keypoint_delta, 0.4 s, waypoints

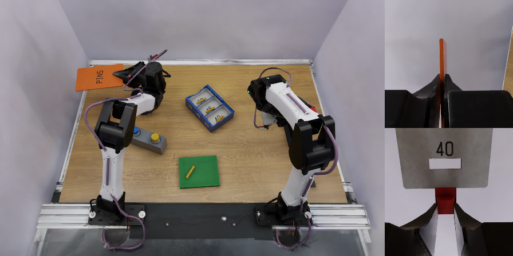R 403 758 486, 84 53 4, -5 0 100, 22. L -307 776 684, -84 1 54, 0 100 0, 4. Camera 979, -1 87 49, 100 1 0

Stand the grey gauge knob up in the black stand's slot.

R503511503497502520499502476 L500500500499495499499504499
